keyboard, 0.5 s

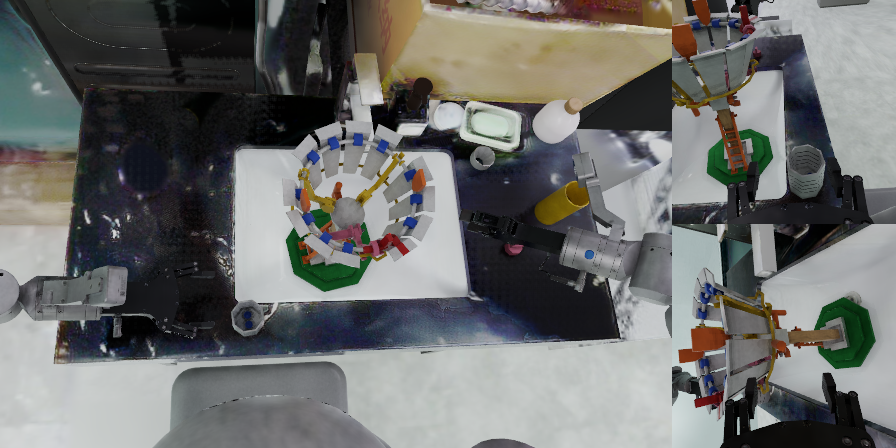R 328 721 249, -78 49 39, 55 84 4, 61. L -84 755 121, 95 31 7, 6 2 -100, 66. Camera 881, 14 94 31, 99 -15 0

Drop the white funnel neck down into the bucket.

R> d53 f42 w58 i16 e9 l25 L> d24 f70 s10 e4 l2
